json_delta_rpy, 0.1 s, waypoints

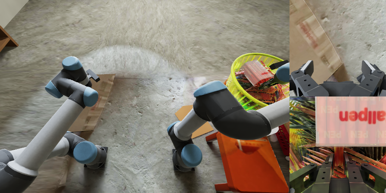R 379 -748 379, 17 6 -98, 32 -95 0, 16. L 323 309 318, -1 0 -100, -66 -75 1, 85. Camera -121 -40 1077, 51 1 -86, 3 -100 0

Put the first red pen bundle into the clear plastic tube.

{"right": {"position": {"x": 11.8, "y": 3.9, "z": -2.7}, "rotation": {"roll": 0.2, "pitch": -0.3, "yaw": -0.1}, "grip": 0.03}, "left": {"position": {"x": 0.0, "y": 0.0, "z": -0.1}}}
